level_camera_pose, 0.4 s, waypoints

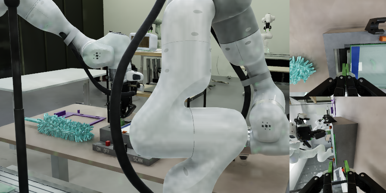R 143 384 1046, -89 14 43, 12 99 -6, 29. L -91 379 1199, 0 100 0, 84 -1 -54, 0. Camera 458, 0 22 98, 100 0 0
R536596511411514543512599494029 L477595550500600500584499446000

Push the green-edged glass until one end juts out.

R536596512411514542512599494030 L485595545500600500584499446000
